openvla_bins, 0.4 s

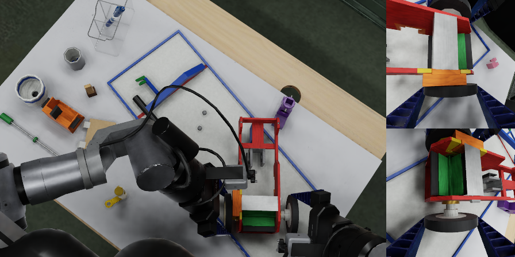R 207 180 1130, -51 -19 84, 3 -98 -20, 84. L 69 175 1130, 57 47 68, -2 83 -56, 84. Camera 1197, 0 -24 -97

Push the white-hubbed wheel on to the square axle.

121 128 128 128 131 126 107 128 129 128 128 128 129 107
